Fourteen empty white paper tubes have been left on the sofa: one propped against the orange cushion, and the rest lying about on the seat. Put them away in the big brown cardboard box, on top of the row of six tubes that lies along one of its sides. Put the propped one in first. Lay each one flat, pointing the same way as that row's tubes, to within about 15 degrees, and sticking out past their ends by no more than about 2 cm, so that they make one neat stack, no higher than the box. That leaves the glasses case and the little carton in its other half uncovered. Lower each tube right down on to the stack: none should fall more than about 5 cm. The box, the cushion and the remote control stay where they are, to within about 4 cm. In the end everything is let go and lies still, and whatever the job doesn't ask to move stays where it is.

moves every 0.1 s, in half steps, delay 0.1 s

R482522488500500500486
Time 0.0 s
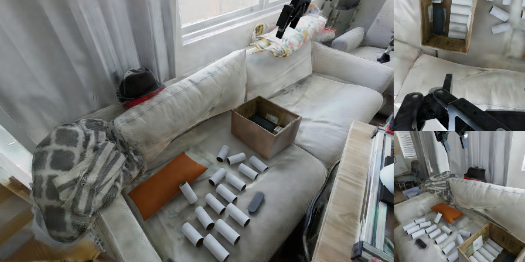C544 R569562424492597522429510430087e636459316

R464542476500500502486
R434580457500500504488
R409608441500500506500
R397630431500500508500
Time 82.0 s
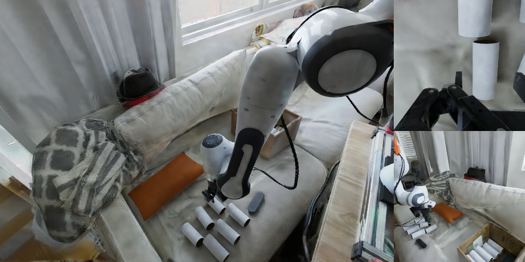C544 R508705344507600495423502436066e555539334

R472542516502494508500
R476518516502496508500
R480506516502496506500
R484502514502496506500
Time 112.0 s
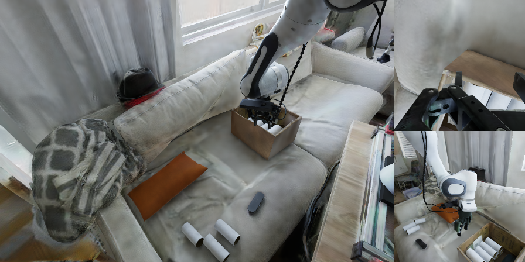C544 R565668413516597483418523552066e579509362

R434460317498436512500
R434468321496434512500
R434474325496432512500
R432480329496432512500
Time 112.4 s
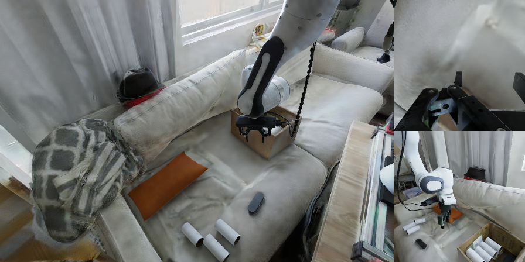C544 R550667386514598486404517522066e575502352

R432486333496430514500
R432496335496430512500
R432504337496430512500
R432516341496432512500
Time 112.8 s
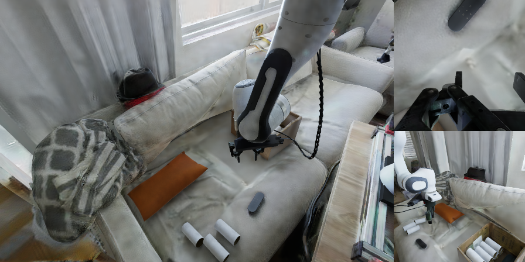C544 R536668361510599487401509487066e571501344

R432528343496434512500
R434550349496438510500
R434568353496440510500
R435594363496444508500
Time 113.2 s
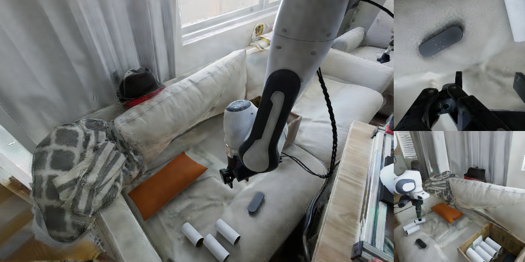C544 R523673333507599487412500453066e563507335

R435614371496448508500
R445626393496456506500
R455632412496464506500
R469618442498476504500
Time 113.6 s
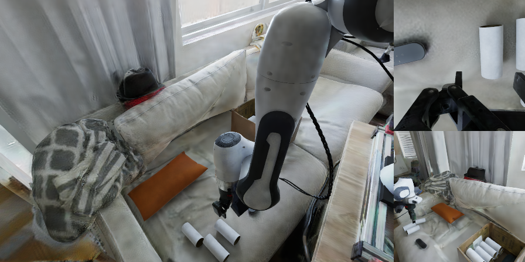C544 R516689316507599485424496436066e557521329

R480602466500484502500
R488568486502490502500
R492538494502492502500
R494516498502494500500
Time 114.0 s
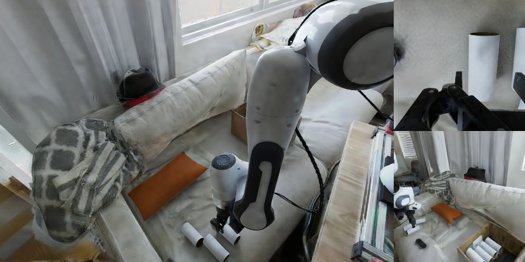C544 R514699313506599485426494433066e554531327

R498504498502494500500
hold
R504502498
R506502498
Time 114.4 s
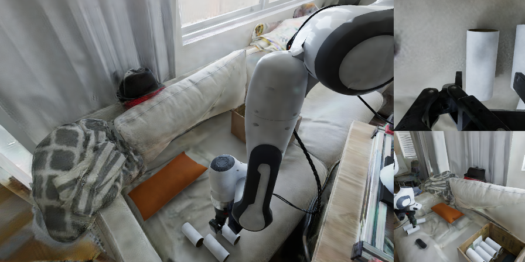C544 R513699313506599485428494431066e554533327

R506502498
R506502500
R506500502
R504500502
